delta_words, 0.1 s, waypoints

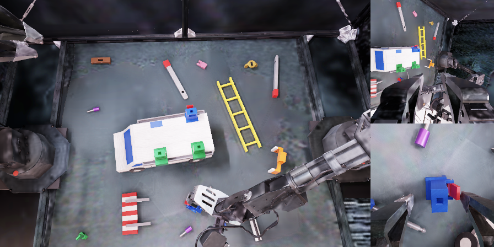R 46 796 42, -51 86 0, -78 -47 41, 61. L -230 347 250, 70 66 29, 63 -75 18, 27. Camera 822, 1 94 34, 100 -1 0

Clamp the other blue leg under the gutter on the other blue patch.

R left 6 up 6 near 2 tipnear 1 tipleft 1 open 1 L right 1 near 1 tipaway 0
